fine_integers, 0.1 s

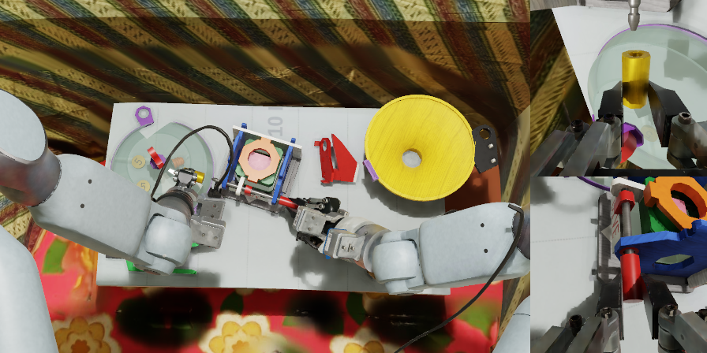R 412 -33 68, 44 59 -67, 89 -22 40, 16. L 452 164 74, 58 0 -82, -80 19 -57, 20. Camera 117 -5 1316, 27 2 -96, 7 -100 0
41180,-3265,6773,-20143,-18687,-11956,1581,45190,16450,7392,-16648,20186,-5355,1987

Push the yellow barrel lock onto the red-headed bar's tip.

41183,-3258,6776,-20129,-18684,-11971,0,45218,15913,7239,-16470,20177,-5430,472
